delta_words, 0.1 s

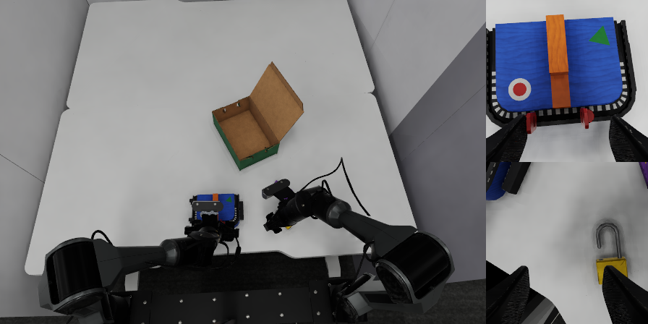R 97 864 237, -26 96 5, 84 20 51, 55. L -83 874 224, 6 88 46, 100 -3 -7, 66. Camera 939, 0 90 44, 100 1 0

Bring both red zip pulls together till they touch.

R right 24 up 2 near 6 tipaway 2 ccw 3 tipright 4 close 1 L left 13 down 2 away 6 ccw 2 tipleft 2 close 1
